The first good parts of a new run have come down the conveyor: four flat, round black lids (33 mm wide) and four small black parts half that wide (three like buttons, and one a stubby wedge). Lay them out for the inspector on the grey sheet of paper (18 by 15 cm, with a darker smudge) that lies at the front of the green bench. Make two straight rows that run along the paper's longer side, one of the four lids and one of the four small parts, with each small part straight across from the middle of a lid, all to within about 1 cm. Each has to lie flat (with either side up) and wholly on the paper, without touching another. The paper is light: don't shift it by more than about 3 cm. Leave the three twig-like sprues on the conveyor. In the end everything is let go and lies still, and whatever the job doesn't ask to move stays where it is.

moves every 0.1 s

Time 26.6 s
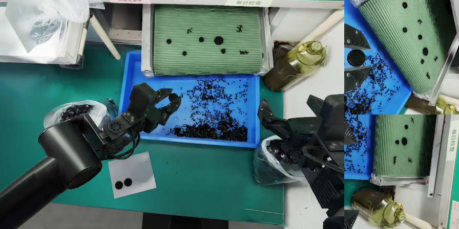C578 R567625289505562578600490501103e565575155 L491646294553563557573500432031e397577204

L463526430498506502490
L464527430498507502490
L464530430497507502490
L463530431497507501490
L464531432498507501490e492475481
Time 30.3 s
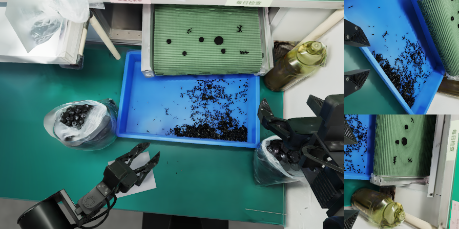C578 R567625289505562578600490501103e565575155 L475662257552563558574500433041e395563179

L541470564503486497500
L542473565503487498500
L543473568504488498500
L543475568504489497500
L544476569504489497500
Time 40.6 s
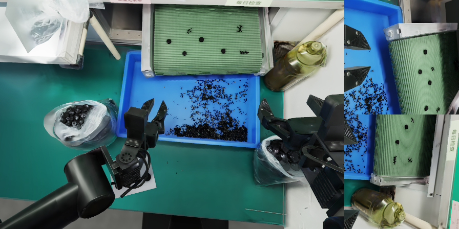C578 R567625289505562578600490501103e565575155 L479651296516559579598502479029e403581200

L521481575502478498500
L519485576501478499500
L520485576502478498500
L519488568502481498500e570519543
L517491558501484499500
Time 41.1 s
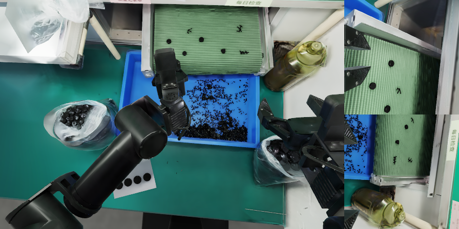C578 R567625289505562578600490501103e565575155 L487646330487558580599501515029e435596215

L512495541500488499500
L509495529500492499500
L503498514500496500500e504498520
L501498506e495499512
L498500502
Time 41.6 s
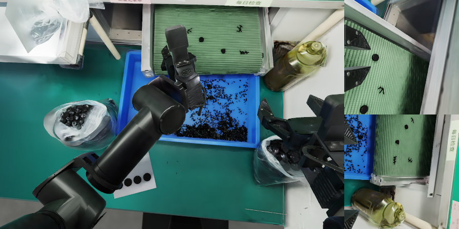C578 R567625289505562578600490501103e565575155 L490644340480558579597500525029e446596226

hold
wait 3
L497502507
L496503513
L494503521
L494503525e492494528
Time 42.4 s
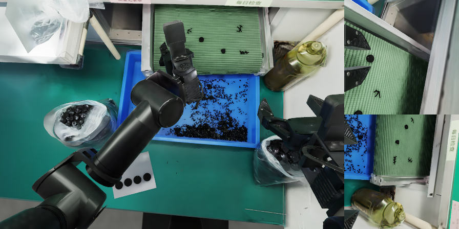C578 R567625289505562578600490501103e565575155 L489647345480559578597500525029e446595230

L494504524e490493529
L492503524
L496506516
L498507510
L500506505e495496512
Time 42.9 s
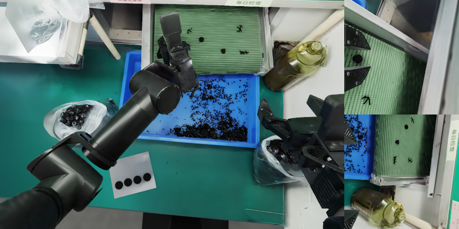C578 R567625289505562578600490501103e565575155 L486650352480559578597500525029e444593238

L500504503e492496512
L499501503
L499501502
L500501500500500500481
L500501500500500500481e496499503
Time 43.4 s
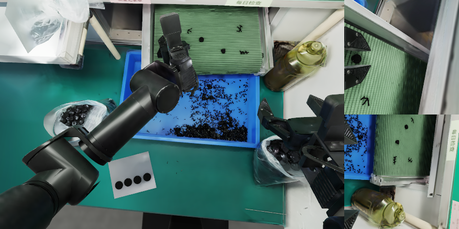C578 R567625289505562578600490501103e565575155 L486650353479558579597500525021e442592241

L501501499500500500485e496499503
L500501500500501500494
L500501499500500500494
L500501499500500500494
hold
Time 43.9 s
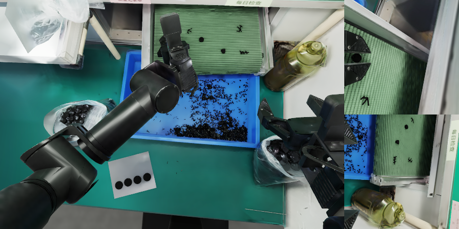C578 R567625289505562578600490501103e565575155 L486650353480558579597500525016e441592242

hold
hold
hold
L500493499499500500490
L500485499
L499473487501503500490
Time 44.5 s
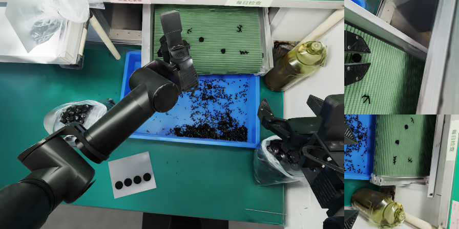C578 R567625289505562578600490501103e565575155 L487647352480559578597501524016e438592241

L498466473501505499490
L496480449500510499490
L496493434499514500490
L490508425497517501490
L487511426498519500490
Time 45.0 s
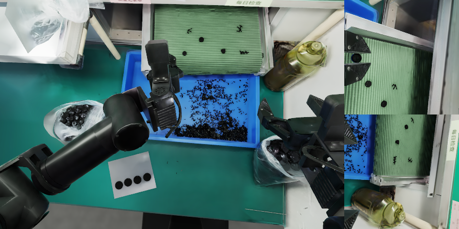C578 R567625289505562578600490501103e565575155 L485641325499560580600499502016e415589226

L478514428498520501490
L474517428497521502490
L469518431498521502490e443453465
L466519432498521502490e450448471
L462523432496521503490
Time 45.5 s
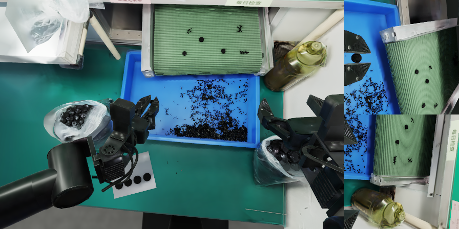C578 R567625289505562578600490501103e565575155 L473648291528562573594499465016e387568211

L461523434496522503490
L459525437497523503490
L458527437498523504490
L457529439498522504490e489474497
L458529440497521503490e494485493
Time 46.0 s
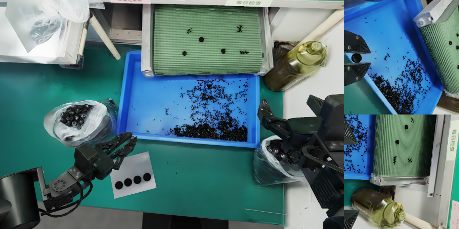C578 R567625289505562578600490501103e565575155 L454660261553565555572500431016e376550211

L458533443498519503490
L459536445498519503490
L464539454498516502490
L468540463499513502490
L477539476501509501490
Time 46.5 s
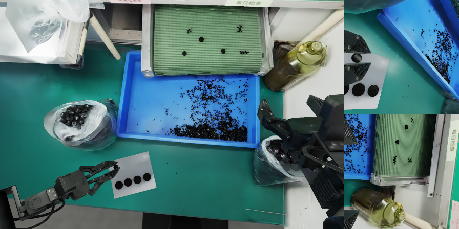C578 R567625289505562578600490501103e565575155 L435678237564569535549499413016e380556205

L484538484501506501490
L492533493501503500490
L497528498
L501520502
L503514503
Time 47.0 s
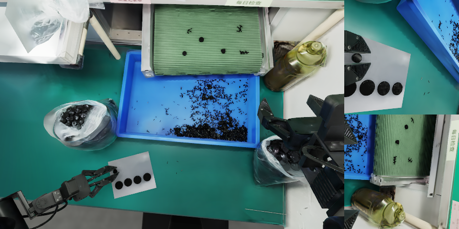C578 R567625289505562578600490501103e565575155 L430692233565569533545500411016e391572201

L503507504501501500514
L504503503500501500513
L503500502500501500510
L503499501
L502499501e502501497
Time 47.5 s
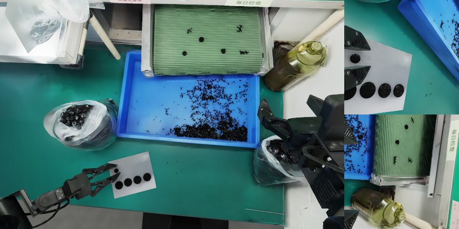C578 R567625289505562578600490501103e565575155 L430694233564569532545500410027e393574202

L502499500
hold
hold
hold
hold
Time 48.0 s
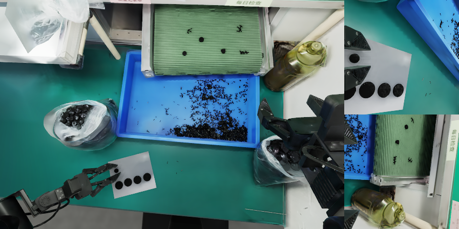C578 R567625289505562578600490501103e565575155 L431694234565569532545500410027e393574201

hold
hold
hold
L501491500
L502482501
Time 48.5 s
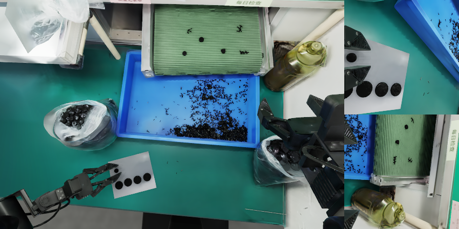C578 R567625289505562578600490501103e565575155 L432691234565569532545500410027e391570201

L507464508500498500500
L515452515500497500500
L529448524500496498500
L537453532500494498500
L543459540500492498500
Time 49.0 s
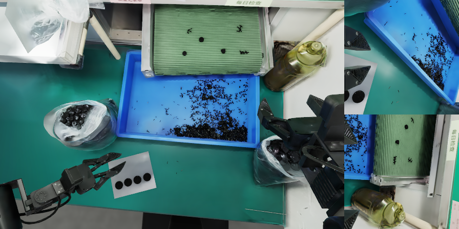C578 R567625289505562578600490501103e565575155 L444671247561569539554500416027e377552206

L545464545500492498500
L545468550501491498500e499498503
L545469555502490498500e504509497
L545472555502490498500
L546473556502490498500
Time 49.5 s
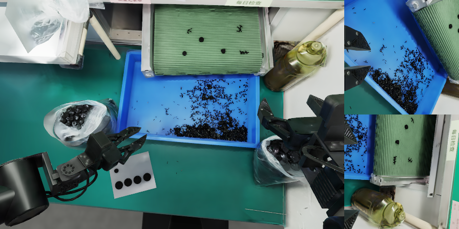C578 R567625289505562578600490501103e565575155 L465658270554569548567499426027e378554209

L545473564503490498500
L544474566503490497500
L541475570504490497500
L540476571504491498500e543552513
L537479572503492498500e548549520
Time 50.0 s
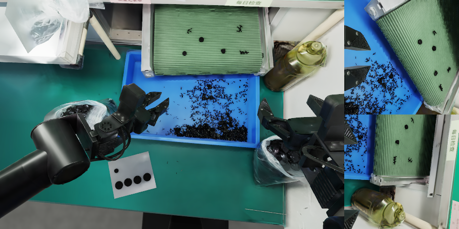C578 R567625289505562578600490501103e565575155 L485650300546567558578500437027e393575212

L533480574503492497500
L525484568503494498500
L519487560503495498500
L512492542501497499500
L507495529
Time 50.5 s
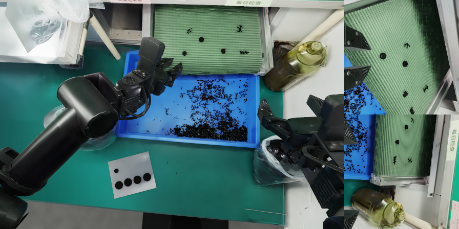C578 R567625289505562578600490501103e565575155 L494645326542565563583500444027e409587225

L503497515e510504507
L501499506e506503500
hold
hold
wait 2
L503501506
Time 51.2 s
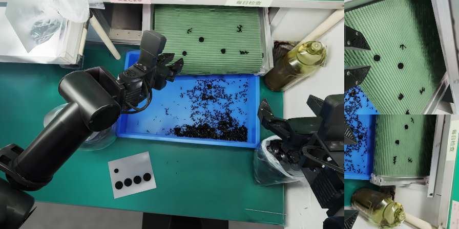C578 R567625289505562578600490501103e565575155 L495645329542565563583500444027e412588228

L507502512
L512501519
L515503522
L514504521
L512504518
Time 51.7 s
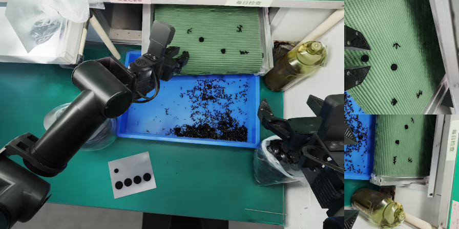C578 R567625289505562578600490501103e565575155 L500648337542565563583500444027e419589234

L509505513
L507506510
L504505506
L502503503
L501501502
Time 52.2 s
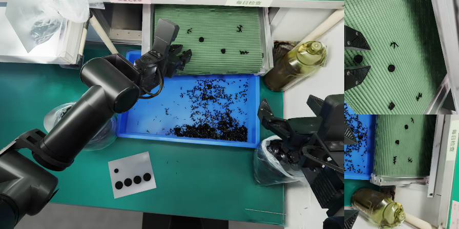C578 R567625289505562578600490501103e565575155 L502651340542565563583500444027e422590236

L501500501
L501500501501499500481
L501500500501499500481
L501501499500500500485
L500501499500500500495
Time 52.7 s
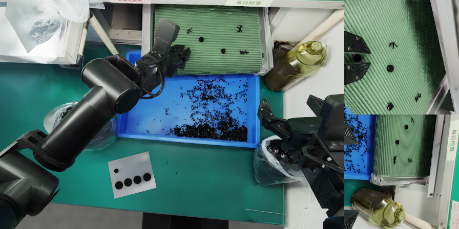C578 R567625289505562578600490501103e565575155 L502651340542564564583500445014e422590236

L500501499500500500495
L500501500500500500495
hold
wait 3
L499492499500500500490
L499484499
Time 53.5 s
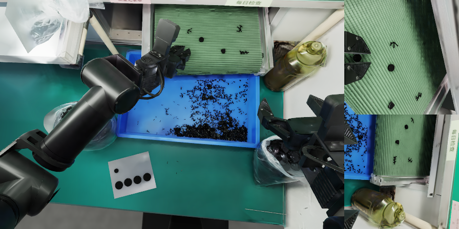C578 R567625289505562578600490501103e565575155 L502650340542565563583500445014e420590235

L497472486500502500490
L494466472501503499490
L485480451501506499490
L479498435500509500490
L472513427499511501490
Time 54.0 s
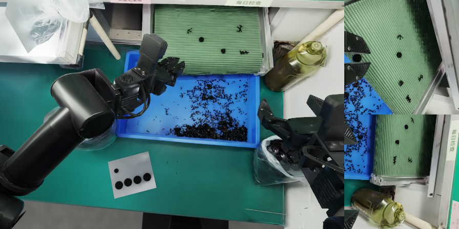C578 R567625289505562578600490501103e565575155 L496640319549563560577500436014e406584224

L470516428499511501490e454470452
L466521429498511502490e458464455
L467522428498511501490
L463525429498511502490
L462527429498512502490
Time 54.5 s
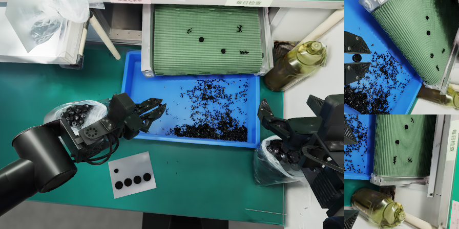C578 R567625289505562578600490501103e565575155 L481649287560563549563501422014e386566207

L461528432498512502490
L461529433497511502490e484468485
L460531435498511502490e491478485
L460532436498510501490
L458536440498509501490
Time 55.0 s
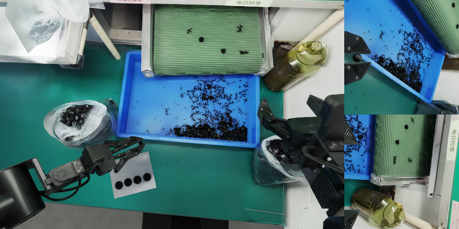C578 R567625289505562578600490501103e565575155 L461662257568564536546501411014e379554200

L458538444498509501490
L461541454498507501490
L464542465499505501490
L473540479501503500490e527536488
L479539488501502500490e531540494
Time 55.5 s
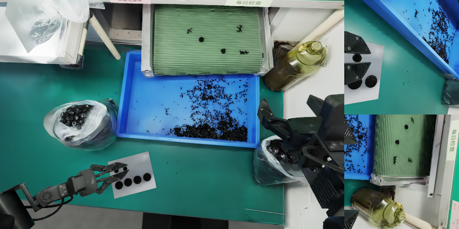C578 R567625289505562578600490501103e565575155 L443682235571566526535499406014e387564195

L488533497
L492528504
L498520506
L501514507
L503506506501500500515
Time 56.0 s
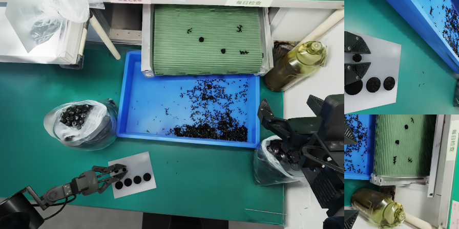C578 R567625289505562578600490501103e565575155 L439694234570566526535500406015e398577198

L504502504501500500515
L503500503501500499512
L502499503501500499505
L503499504
L503499503
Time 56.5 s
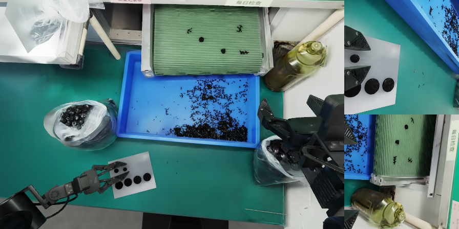C578 R567625289505562578600490501103e565575155 L440694235571566527535500406027e399579199

hold
hold
hold
hold
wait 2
L500491501
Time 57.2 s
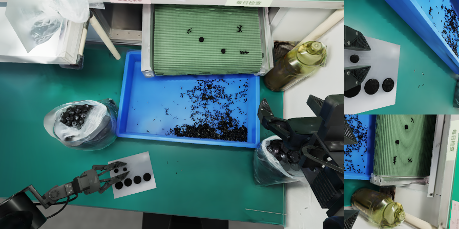C578 R567625289505562578600490501103e565575155 L440694235571565527535500406027e398577198

L501482501
L504463506499497500500
L510450510499494499500
L522445520500491498500
L529450527499487498500
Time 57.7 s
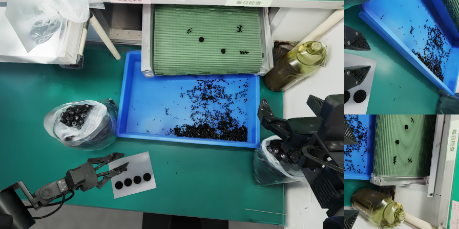C578 R567625289505562578600490501103e565575155 L445674247566565537548502412027e385560193

L536456538500484497500
L538462542500483497500e500491488
L540467547501482496500e510506482
L540469551502480496500
L542473554502481497500
